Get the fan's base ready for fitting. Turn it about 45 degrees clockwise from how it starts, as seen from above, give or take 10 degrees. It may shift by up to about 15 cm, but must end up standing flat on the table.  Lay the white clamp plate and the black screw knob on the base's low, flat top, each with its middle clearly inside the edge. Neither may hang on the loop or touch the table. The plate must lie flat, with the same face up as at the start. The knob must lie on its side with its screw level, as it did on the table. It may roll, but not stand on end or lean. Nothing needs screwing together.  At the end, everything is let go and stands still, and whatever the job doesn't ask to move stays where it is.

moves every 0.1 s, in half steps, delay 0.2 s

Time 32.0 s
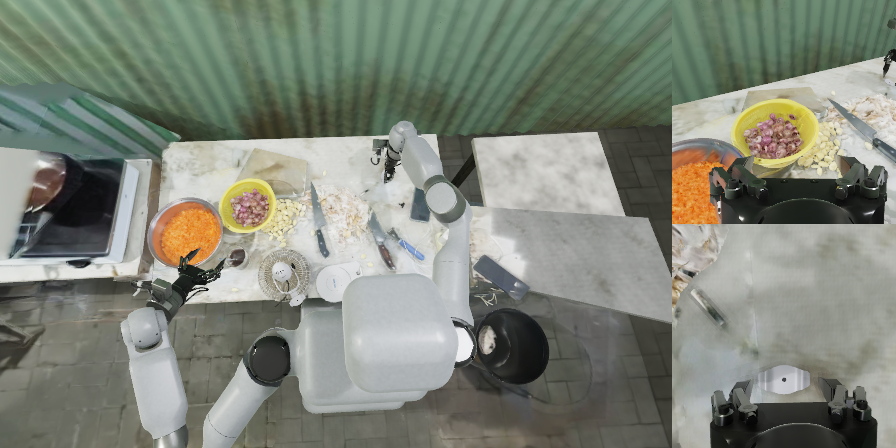C572 R545827412493600500511500599072e572717330 L397762317532557576591504459088e402726173

R496508499
R496508499
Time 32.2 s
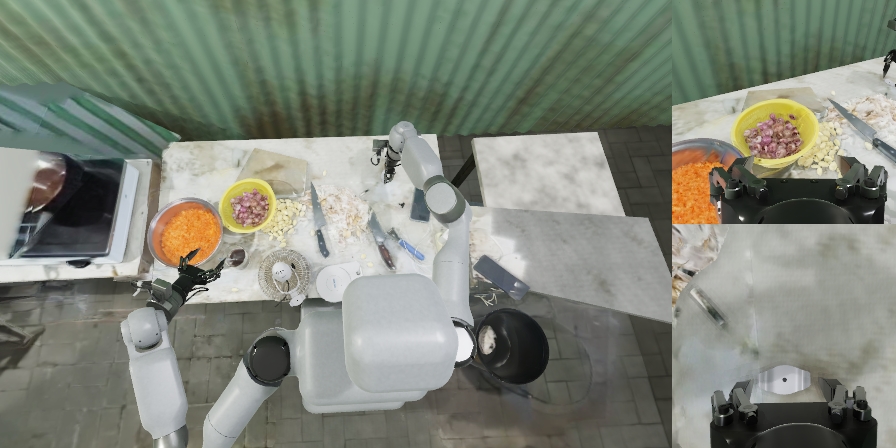C572 R545828412493600500511500599072e572717330 L397762317532557576591504459088e402726173

R500500500
R500500500
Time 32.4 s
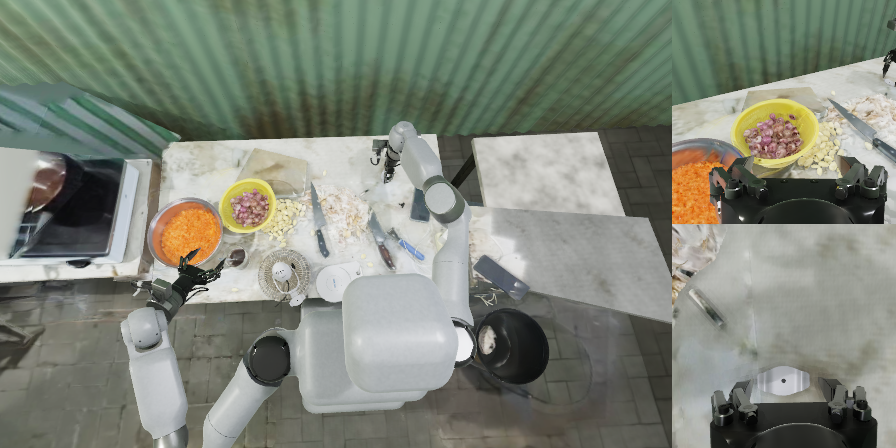C572 R545828413493600501511500599072e572718330 L397762317532557576591504459088e402726173

hold
hold
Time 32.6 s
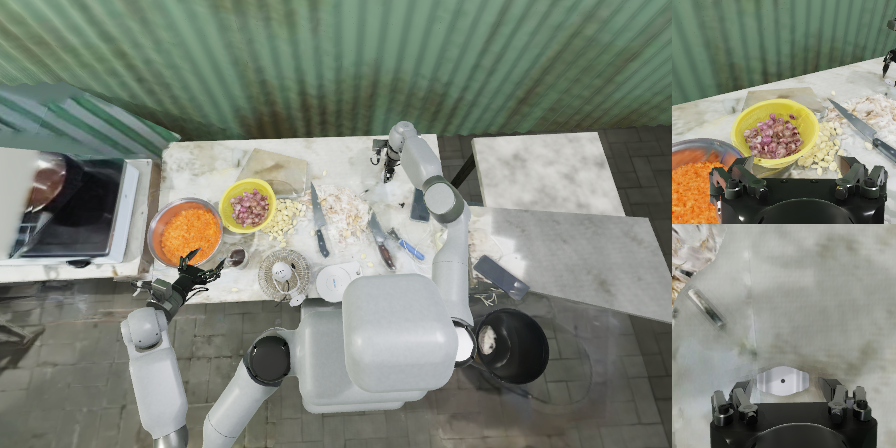C572 R545828413493600501511500599072e571718330 L397762317532557576591504459088e402726173

R498502498
R498500498
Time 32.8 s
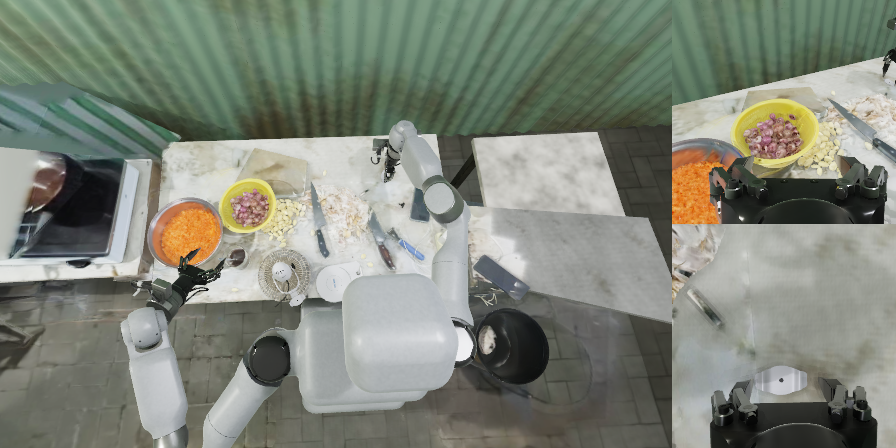C572 R545827413493600501511500599072e571718330 L397762317532557576591504459088e402726173

R500500498500500500471
R500500498500500500471
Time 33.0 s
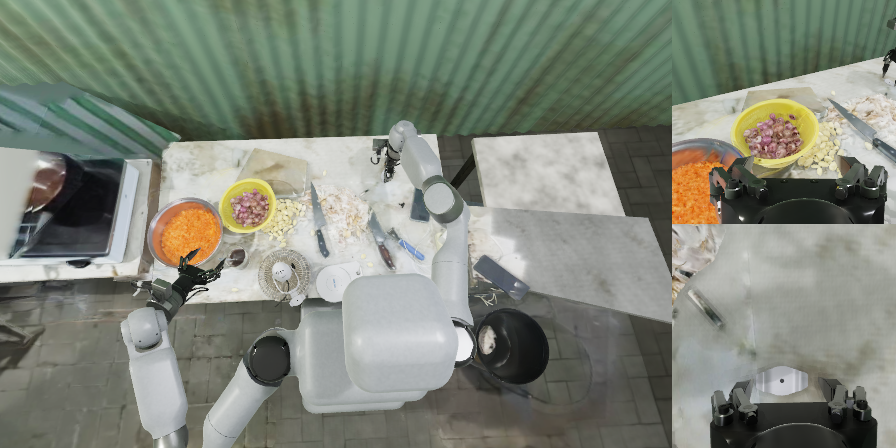C572 R545827413493600500511500599072e571718330 L397762317532557576591504459088e402726173

R502500498500500500480
R500500498500500500488
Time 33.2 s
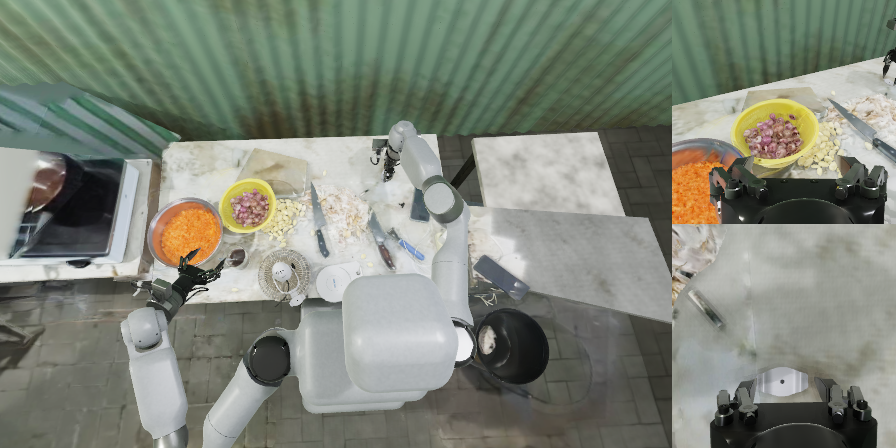C572 R545827413493600501511500599060e571718330 L397762317532557576591504459088e402726173

R500500498500500500488
R500500498500500500488
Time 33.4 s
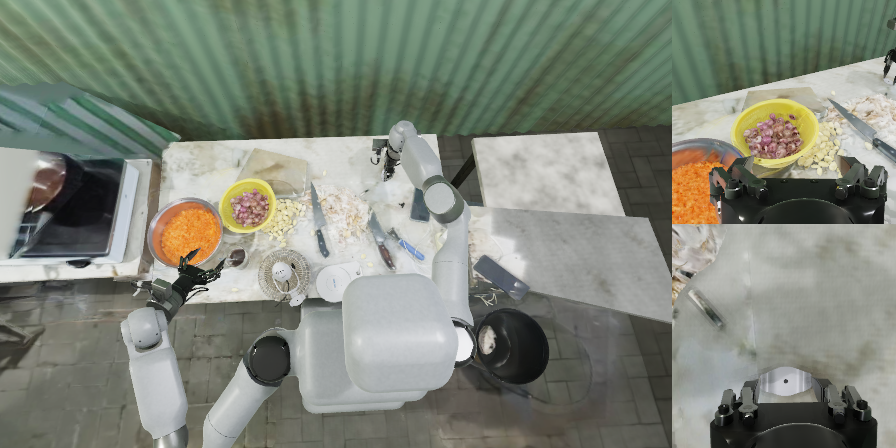C572 R545827413493600501511500599055e571718330 L397762317532557576591504459088e402726173

hold
hold
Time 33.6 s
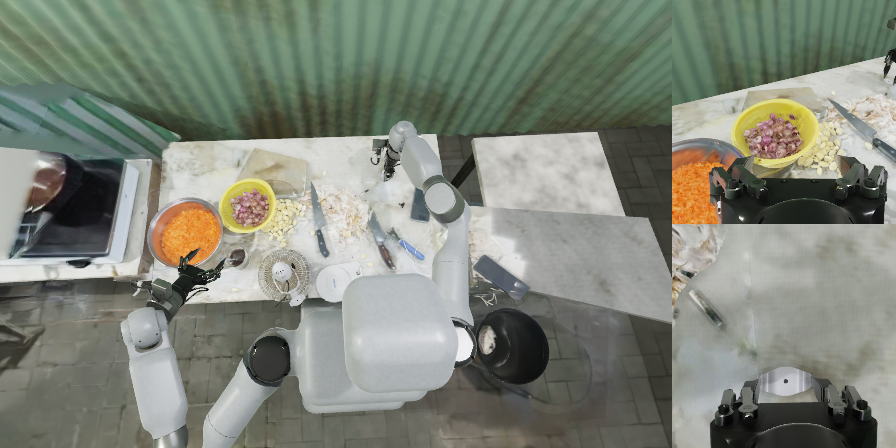C572 R545827413493600501511500599055e572718330 L397762317532557576591504459088e402726173

hold
hold
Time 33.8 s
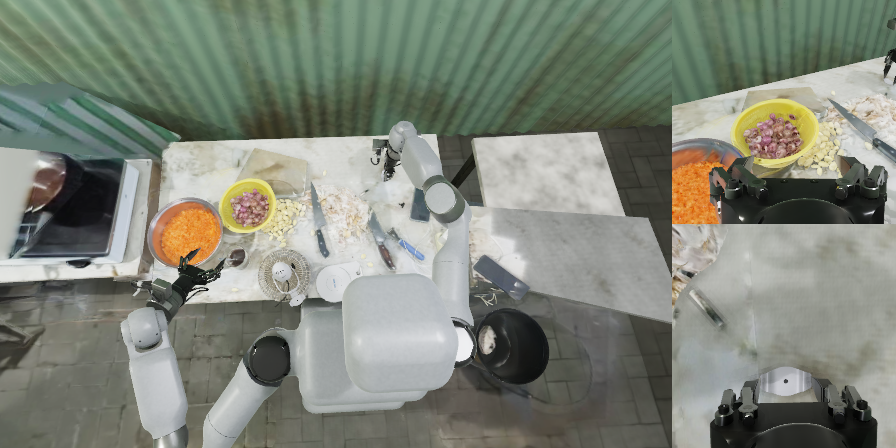C572 R545827413493600501511500599055e572718330 L397762317532557576591504459088e402726173

R500478500
R500458500
R498422500
R493404493
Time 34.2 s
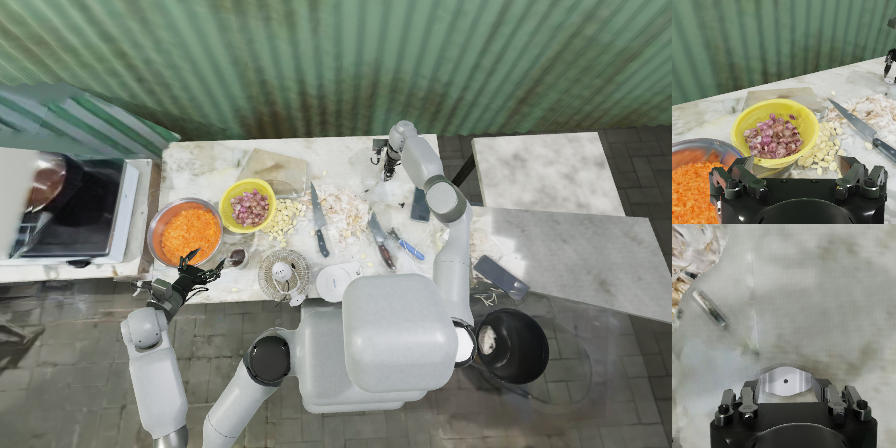C572 R545825412493600501511500599055e573715329 L397762317532557576591504459088e402726173

R469416459500486500490
R448440424500472500490
